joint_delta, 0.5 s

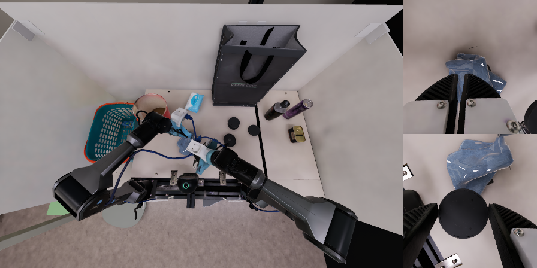R joints 54 78 -55 3 49 -9, 174 -20 115, 17 33 -93, 89 -46 0, 73. L joints -32 93 -70 -7 56 -3, 293 72 98, 15 -23 -96, -46 -88 14, 7. Camera 110 -25 690, 28 0 -96, 1 -100 0

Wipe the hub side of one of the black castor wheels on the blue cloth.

R527566492529434441482 L593445631265383901498
